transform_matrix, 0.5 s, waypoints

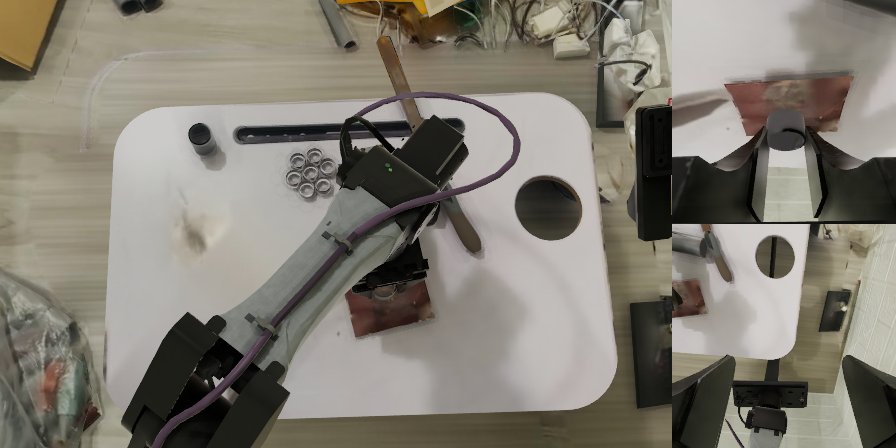R 278 -292 301, 47 1 -88, 2 -100 0, 87. L 276 -49 39, 0 -1 -100, 9 -100 1, 29. Camera 119 23 930, 25 -3 -97, -10 -99 0
right matrix: 0.883 0.021 0.468 0.278 0.016 -1.000 0.014 -0.292 0.468 -0.005 -0.884 0.301; gripper: 0.087
left matrix: 0.996 0.087 0.002 0.276 0.087 -0.996 -0.007 -0.049 0.002 0.008 -1.000 0.039; gripper: 0.029

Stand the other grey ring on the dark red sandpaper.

left matrix: 0.996 0.094 -0.003 0.276 0.094 -0.996 0.001 -0.048 -0.003 -0.001 -1.000 0.022; gripper: 0.060
